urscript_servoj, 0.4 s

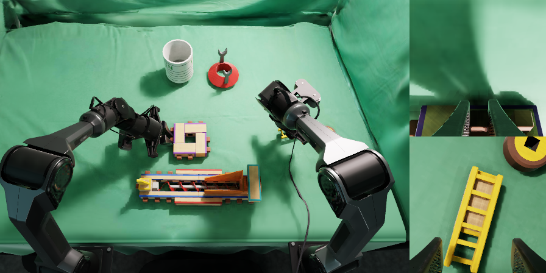R joints 20 111 -75 -29 66 90, 354 -262 65, 7 -42 -91, -86 -49 16, 49. L joints -18 114 -65 -40 45 -77, 336 89 19, 0 -50 -87, 100 0 0, 13. Camera 0 0 851, 38 -2 -92, -2 -100 1
servoj([0.3562, 1.9383, -1.3057, -0.5011, 1.1536, 1.5679]) # right
rq_move(129) # right
servoj([-0.3226, 1.9878, -1.1430, -0.6923, 0.7870, -1.3492]) # left
rq_move(222) # left

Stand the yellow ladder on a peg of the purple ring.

servoj([0.4031, 1.9554, -1.2761, -0.5974, 1.1511, 1.9905]) # right
rq_move(128) # right
rq_move(255) # left
